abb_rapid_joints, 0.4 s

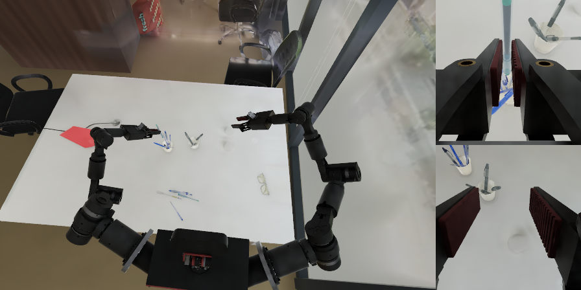R joints -37 47 85 -90 83 84 -17, 609 -88 362, 31 68 -67, 91 -43 -1, 47. L joints 55 75 -110 -101 -46 92 11, 596 367 209, 51 -53 -68, -64 -76 11, 8. Camera -91 -42 1367, 48 3 -88, 10 -99 2
T_ROB_R: MoveAbsJ [-37.5,47.2,85.2,-90.1,82.8,84.1,-16.8], vmax, fine, tool0;
T_ROB_R: g_MoveTo 47.1;
T_ROB_L: MoveAbsJ [55.0,75.0,-109.8,-101.0,-45.5,92.3,11.0], vmax, fine, tool0;
T_ROB_L: g_MoveTo 7.9;

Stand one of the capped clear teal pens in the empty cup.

T_ROB_R: MoveAbsJ [-36.8,47.3,85.0,-89.2,82.8,84.5,-17.2], vmax, fine, tool0;
T_ROB_R: g_MoveTo 49.1;
T_ROB_L: MoveAbsJ [57.2,76.8,-110.0,-100.4,-44.4,90.1,13.0], vmax, fine, tool0;
T_ROB_L: g_MoveTo 3.0;
